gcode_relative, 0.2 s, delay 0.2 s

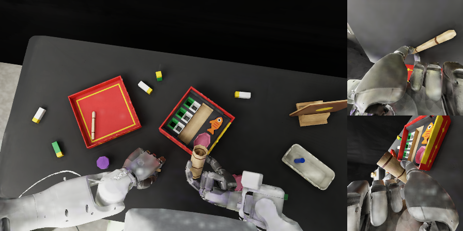R 309 -19 151, 81 55 -20, 49 -82 -29, 37, tips -51 -72 197, -49 -119 198, -26 -77 96, -8 -80 90, 10 -87 79. L 261 99 8, -3 -26 -97, 99 -13 1, 8, tips -42 87 188, -42 103 189, -25 79 99, -6 81 93, 14 87 84. Camera 257 46 1030, 19 3 -98, 18 -98 0

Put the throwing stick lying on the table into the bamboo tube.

T1 G91 G1 X0.0 Y0.0 Z0.0 A0.0 B0.0 C0.0 S0.0
T2 G91 G1 X1.0 Y0.6 Z3.5 A0.0 B-0.2 C0.1 S0.0
